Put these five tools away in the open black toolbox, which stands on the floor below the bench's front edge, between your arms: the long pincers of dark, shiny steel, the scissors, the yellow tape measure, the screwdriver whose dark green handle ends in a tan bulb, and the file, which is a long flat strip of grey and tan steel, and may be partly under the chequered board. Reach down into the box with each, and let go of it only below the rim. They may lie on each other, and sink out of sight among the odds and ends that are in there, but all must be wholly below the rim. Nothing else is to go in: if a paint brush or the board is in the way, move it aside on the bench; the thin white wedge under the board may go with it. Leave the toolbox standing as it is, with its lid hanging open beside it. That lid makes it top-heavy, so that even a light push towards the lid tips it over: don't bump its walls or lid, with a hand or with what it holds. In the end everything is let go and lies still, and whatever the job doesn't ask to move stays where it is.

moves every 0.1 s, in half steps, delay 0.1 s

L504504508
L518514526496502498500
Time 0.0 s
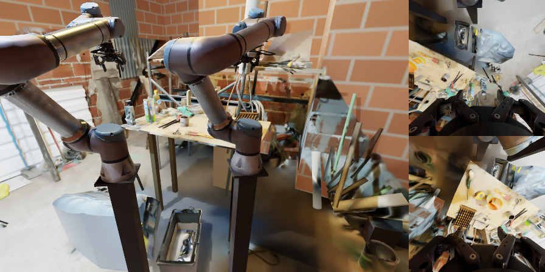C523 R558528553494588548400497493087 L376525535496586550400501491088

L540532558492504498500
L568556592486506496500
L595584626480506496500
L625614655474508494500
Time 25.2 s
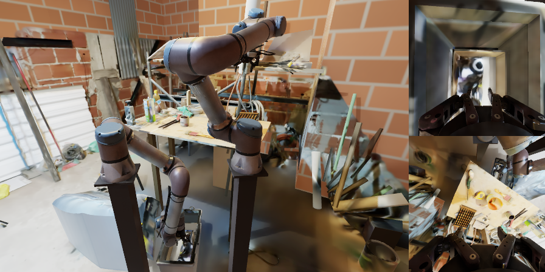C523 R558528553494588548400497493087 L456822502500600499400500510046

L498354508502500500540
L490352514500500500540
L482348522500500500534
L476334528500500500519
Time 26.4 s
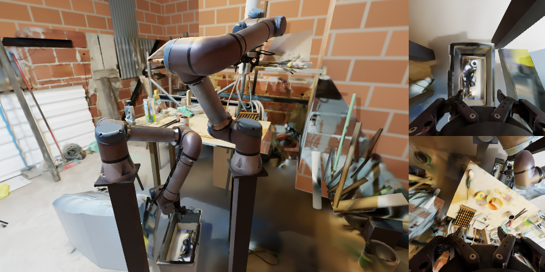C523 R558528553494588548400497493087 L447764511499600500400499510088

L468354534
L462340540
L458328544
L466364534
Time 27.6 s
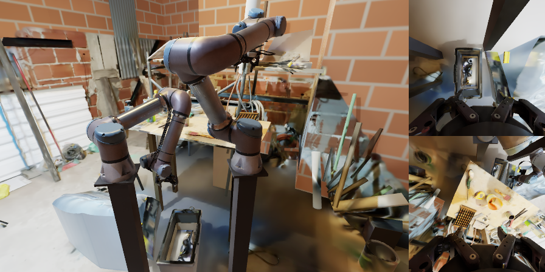C523 R558528553494588548400497493087 L435711524500600500400500510088

L456328540
L464364532
L462360532
L462356532
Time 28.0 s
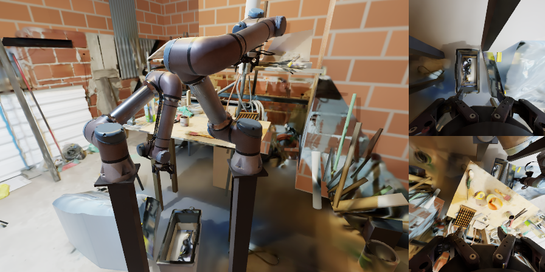C523 R558528553494588548400497493087 L431695528500600500400500510088

L458340536
L454328538
L464364528
L462362530
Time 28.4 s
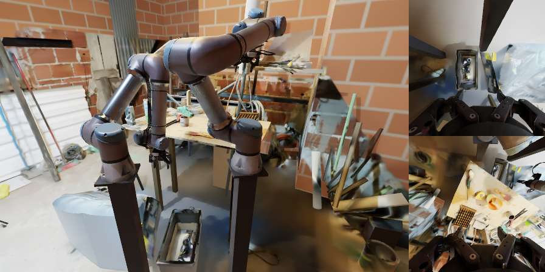C523 R558528553494588548400497493087 L426676532500600500400500510088

L462356530
L458342538
L456328544
L466364536
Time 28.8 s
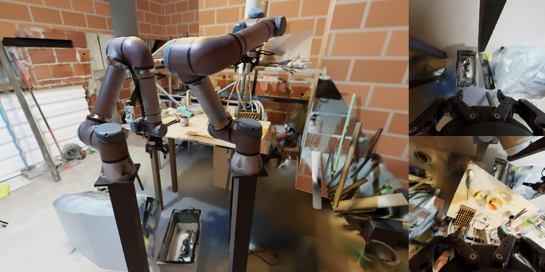C523 R558528553494588548400497493087 L421657537499600500400500510088

L468362542500496498500
L468358548500494498500
L468346560500492498500
L468334570500490500500
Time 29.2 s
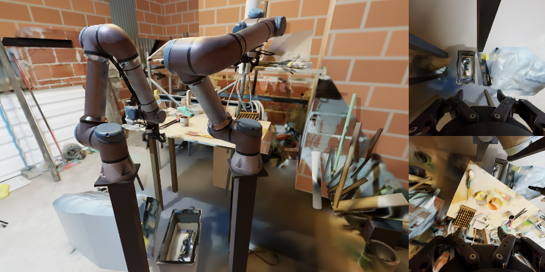C523 R558528553494588548400497493087 L418643541500600500400500508088

L476368556500492500500
L476364560500492500500
L476360564500492500500
L480388552500492500500
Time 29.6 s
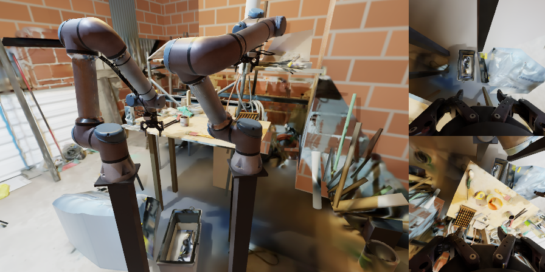C523 R558528553494588548400497493087 L415624550500600499400500504088

L486418538
L490450522
L494474512
L496486506
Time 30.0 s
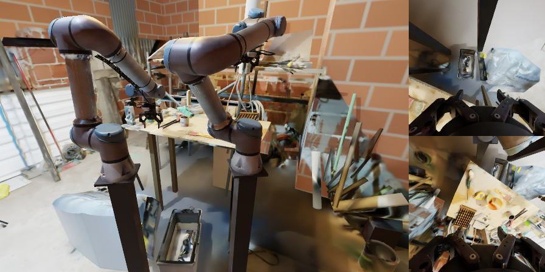C523 R558528553494588548400497493087 L413617553500600499400500502088

L498494504
hold
hold
L502504498
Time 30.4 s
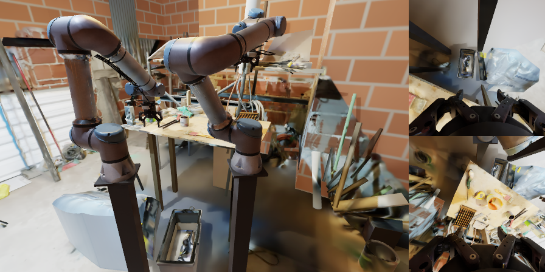C523 R558528553494588548400497493087 L413615554500600500400500502088

L502504498
L502504498
L500504496
L500504498
hold
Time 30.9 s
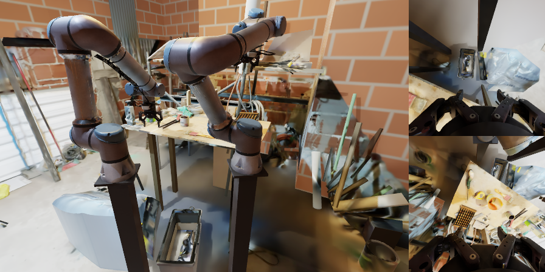C523 R558528553494588548400497493087 L413616554500600500400500502088

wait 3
L502498506
L510494522
L520486548
L532478580
L545472614
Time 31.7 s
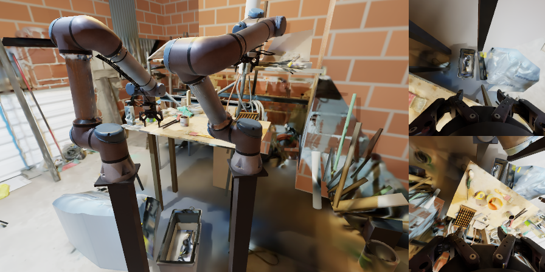C523 R558528553494588548400497493087 L414615557500600499400500502088

L555468644
L565466672
L571468694502498500500
L577472712
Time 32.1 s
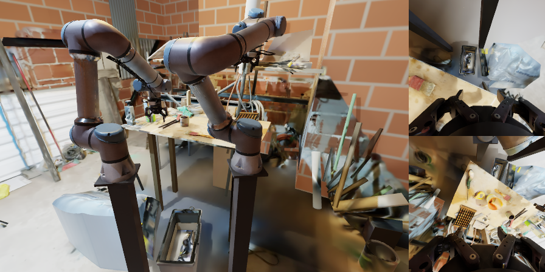C523 R558528553494588548400497493087 L422612575500600499400500502088

L579478722
L579488728500496500500
L577496726
L573506722
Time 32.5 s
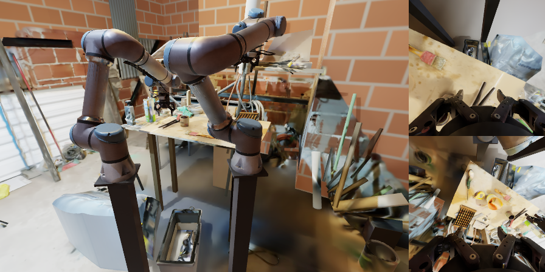C523 R558528553494588548400497493087 L431609601500600500400500501088

L567514712500496500500
L559522698
L553530682
L545534664
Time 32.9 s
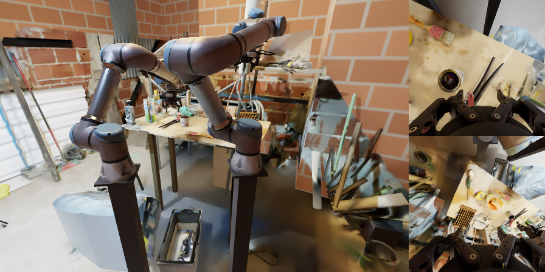C523 R558528553494588548400497493087 L439611626500600500400500500088

L537538644500496500500
L529538622
L522536600
L516530578
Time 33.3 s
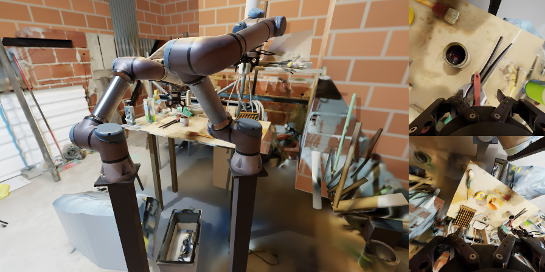C523 R558528553494588548400497493087 L444616643500600499400500499088

L510522554
L506514534
L502508520
L500502510
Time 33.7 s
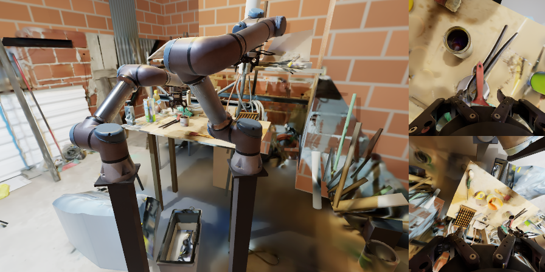C523 R558528553494588548400497493087 L446619649500600499400500498088

L498500506
L498498504
hold
hold
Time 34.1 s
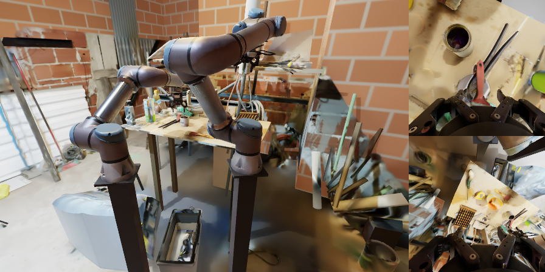C523 R558528553494588548400497493087 L446619650500600499400500498088

hold
hold
hold
hold
L500502500500500500460
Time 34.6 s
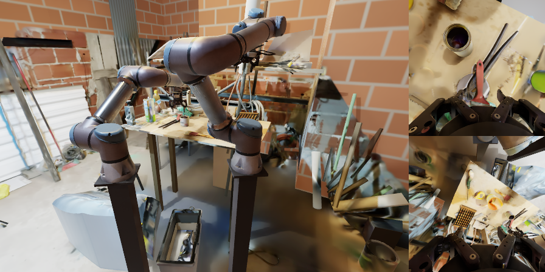C523 R558528553494588548400497493087 L445618650500600499400500498088

L500504500500500500460
L500506500500500500460
L500508500
L500510500500500500464
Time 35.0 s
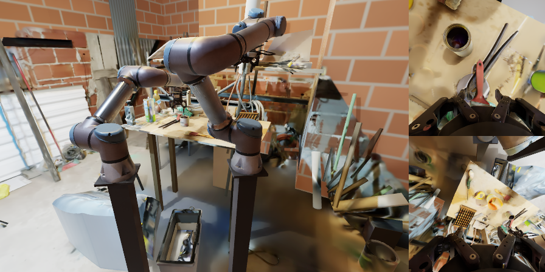C523 R558528553494588548400497493087 L445619650500600500400500498064

L500512500500500500480
L500512500500500500495
L498512500
L498512500
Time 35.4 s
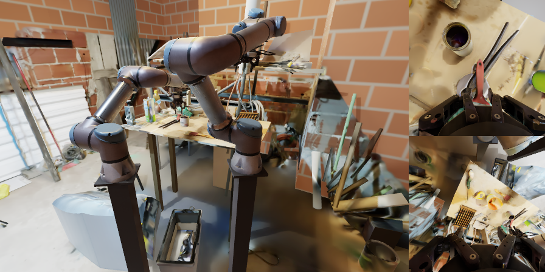C523 R558528553494588548400497493087 L445620650500600500400500498044

L498510500
L498510500
L500510500
L500510502
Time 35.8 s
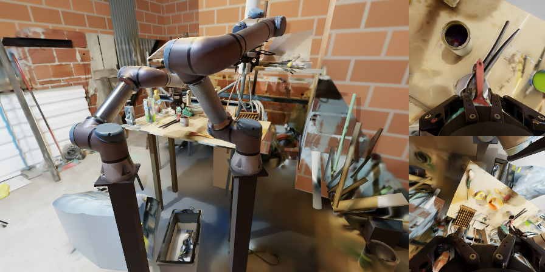C523 R558528553494588548400497493087 L445621651500600500400500498044

L500512502
L500512502
L500510502
L500508502
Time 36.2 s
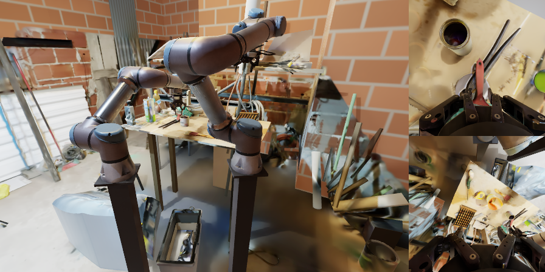C523 R558528553494588548400497493087 L445622651500600499400500498044

L500508502
L500508502
L498508502
L498510502
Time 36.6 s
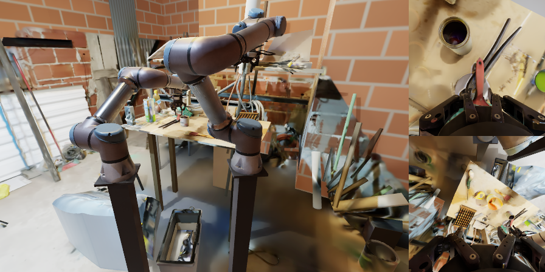C523 R558528553494588548400497493087 L445623651500600500400500498044

L498510502
L500510502
L500510500500498500500
L500508500
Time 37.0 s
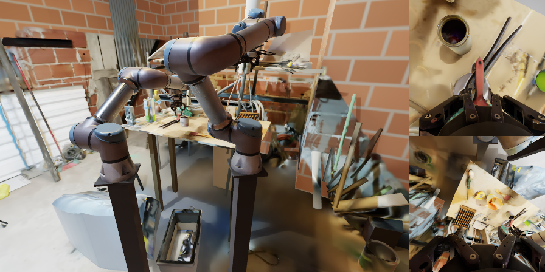C523 R558528553494588548400497493087 L445624651500600500400500498044

L500508500
L500510500
L500510500
L500512498
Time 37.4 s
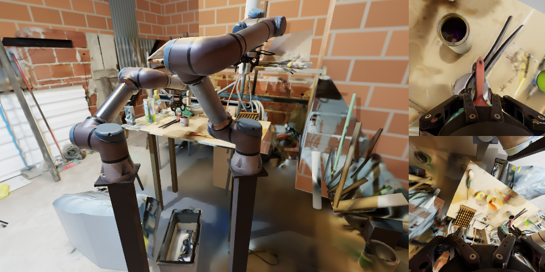C523 R558528553494588548400497493087 L445624651500600500400500497044

L500512498
L500500500
hold
hold
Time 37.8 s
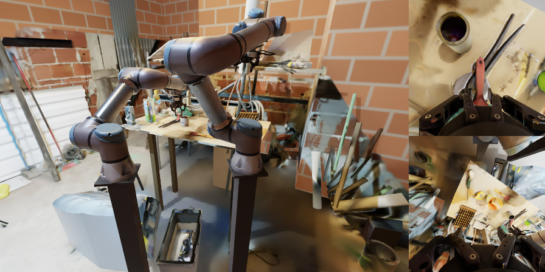C523 R558528553494588548400497493087 L445625652500600500400500497045

hold
L500494500
L500490500
L500492500500500500460
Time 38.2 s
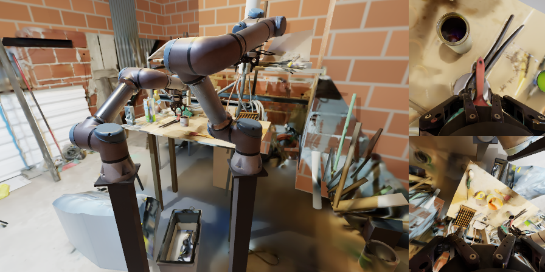C523 R558528553494588548400497493087 L445624651500600500400500497045

L500494500502500500460
L500496500502500500460
L500496500
L502496500500500500464
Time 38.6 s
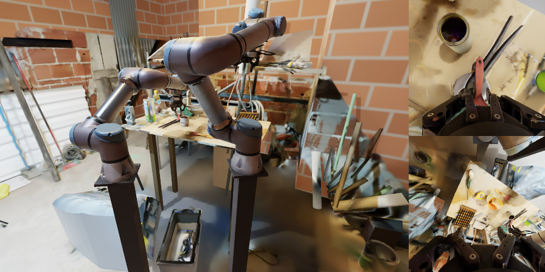C523 R558528553494588548400497493087 L445624652499600500400499497014

L502496500500500500479
L502496500500500500494
L502496500
hold
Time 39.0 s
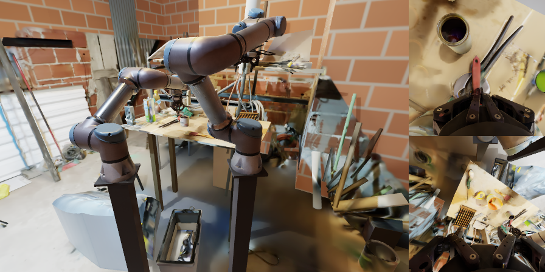C523 R558528553494588548400497493087 L445624651499600500400499497000

hold
hold
hold
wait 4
L502464498
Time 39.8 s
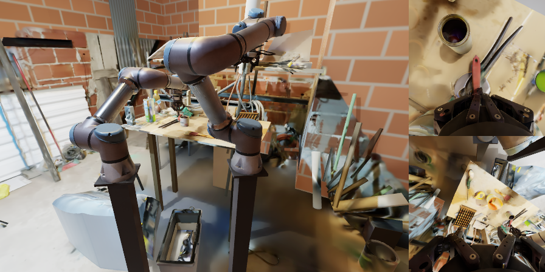C523 R558528553494588548400497493087 L445622651499600500400499497000

L504428496
L512396484
L522376474
L520400474
L516430480
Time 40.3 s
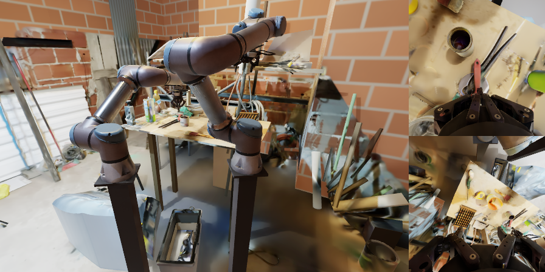C523 R558528553494588548400497493087 L447611650499600500400499497000

L508460488
L504480494
L502490496
L502496498
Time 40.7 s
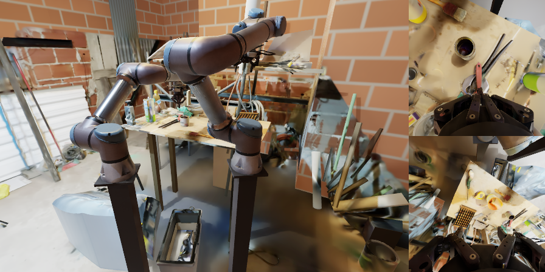C523 R558528553494588548400497493087 L448606648499600500400499497000

hold
hold
hold
hold
L498510500500500500540
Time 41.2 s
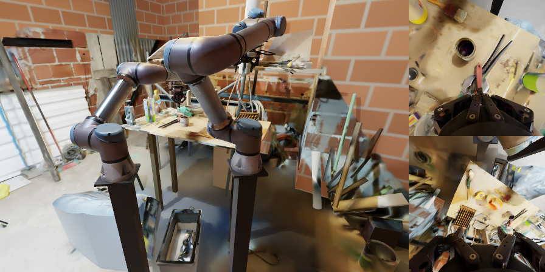C523 R558528553494588548400497493087 L448606648499600500400499497000

L498518500500500500540
L498526500500500498540
L496532498500498500540
L496536498500498500540
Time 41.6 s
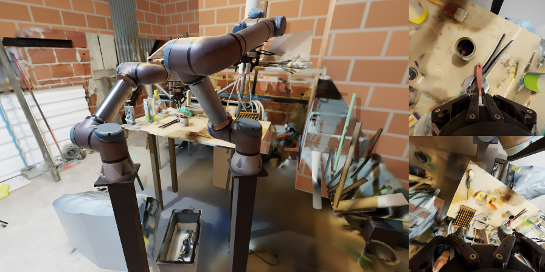C523 R558528553494588548400497493087 L448607648500600500400500497024

L494538498500498500540
L494538498500498500532
L494538498500498500530
L494536498498498500526
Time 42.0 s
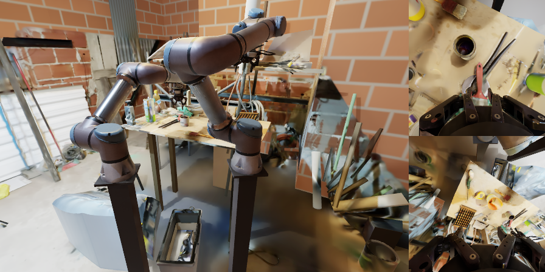C523 R558528553494588548400497493087 L448611648500600501400500496056

L494536498498498500514
L494538498
L494540498
L494542498
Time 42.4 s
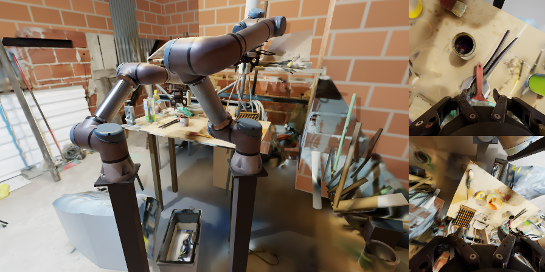C523 R558528553494588548400497493087 L448614648500600500400500496070

L494542496
L496544496
L496544496
L496544496500498500500
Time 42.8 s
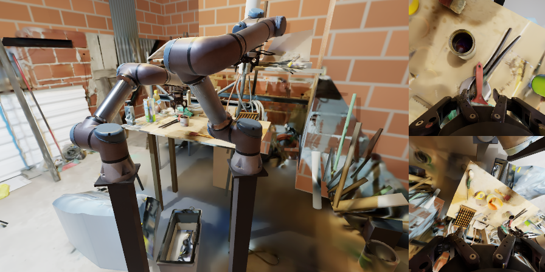C523 R558528553494588548400497493087 L447618647500600500400500496070

L496540498
L496534498
L496530498
L496528498
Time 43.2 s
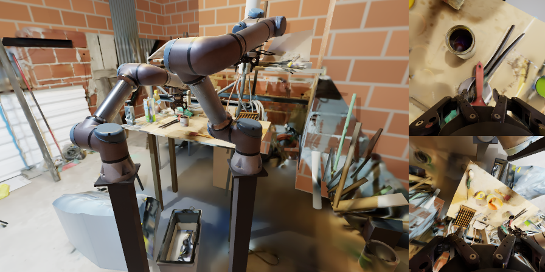C523 R558528553494588548400497493087 L447621647500600501400500495070

L496526498
L496524498
L496524498
L496522500
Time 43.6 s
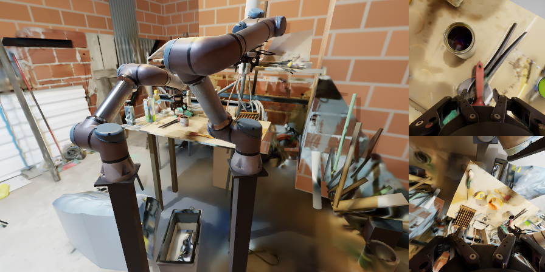C523 R558528553494588548400497493087 L447623647500600501400500495070

L496522500
L496522500
L496520498
L496520498
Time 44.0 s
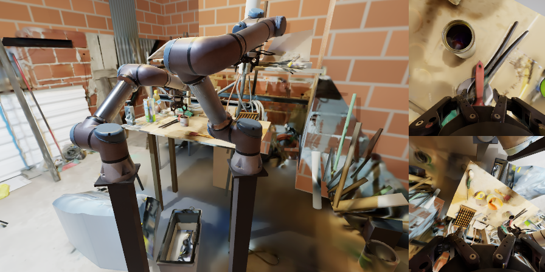C523 R558528553494588548400497493087 L447625647500600501400500495070

L496520498
L496520498
L496518498
L496516498
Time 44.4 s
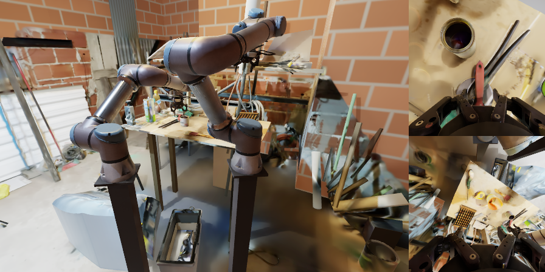C523 R558528553494588548400497493087 L447626647500600501400500495070

L496514498
L496512498498500500460
L496510500498500500460
L498508500498500500460
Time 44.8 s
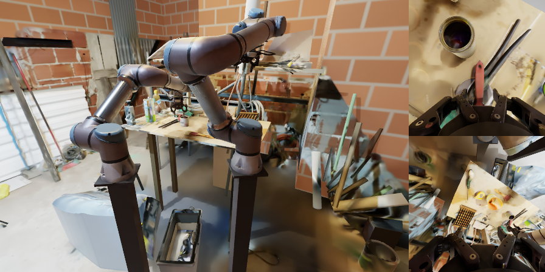C523 R558528553494588548400497493087 L447627647500600500400500495070

L498504500
L500500502500500500460
L500498502500500500460
L500498500500500500460
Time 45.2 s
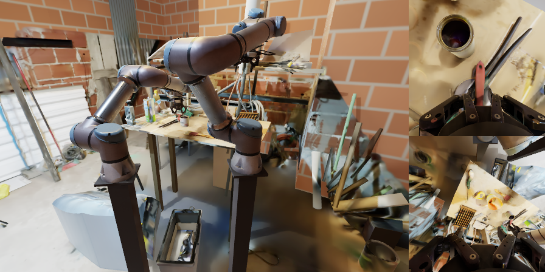C523 R558528553494588548400497493087 L447628647500600499400500495044

L500496500500500500460
L500496500500500500460
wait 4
L502490500
L502482500
L502474500
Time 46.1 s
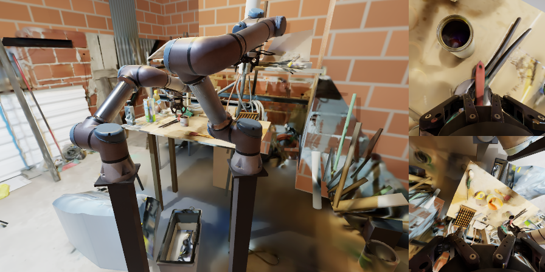C523 R558528553494588548400497493087 L447627647500600499400500495044

L502468500
L502466500
L502464498
L502464498
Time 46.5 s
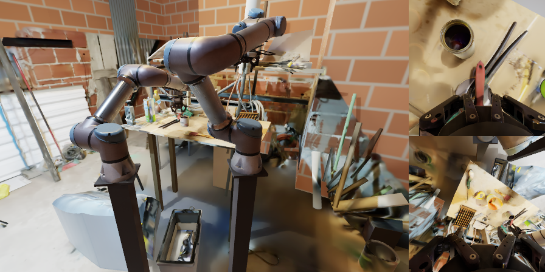C523 R558528553494588548400497493087 L447624647500600499400500495044

L502464498
L504464500
L506464498
L506464496
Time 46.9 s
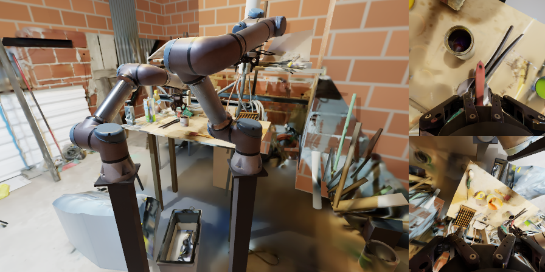C523 R558528553494588548400497493087 L447620647500600499400500495044

L508464494
L508464494
L508464492
L508464492
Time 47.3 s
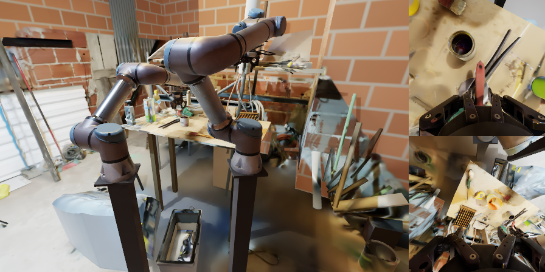C523 R558528553494588548400497493087 L447616646500600499400500495044

L510464492
L510466492
L510466494
L508474494
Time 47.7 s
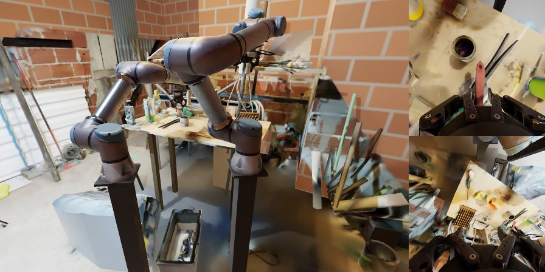C523 R558528553494588548400497493087 L448612645500600499400500495044

L506480496
L504488498
L504492498
L504494500
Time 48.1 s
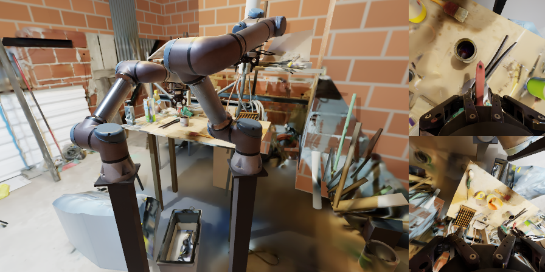C523 R558528553494588548400497493087 L448611645500600499400500495044

L504496500
L502496500
hold
hold
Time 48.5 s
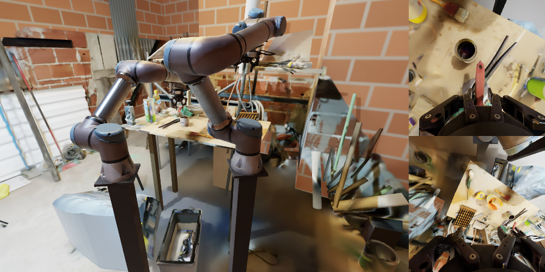C523 R558528553494588548400497493087 L449610645500600499400500495044

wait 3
L510502494
L522500490
L532500484
L538502482
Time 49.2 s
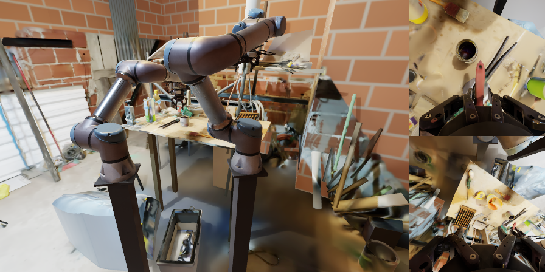C523 R558528553494588548400497493087 L451610644500600500400500495044

L542502480
L544502478
L544502478
L538502482
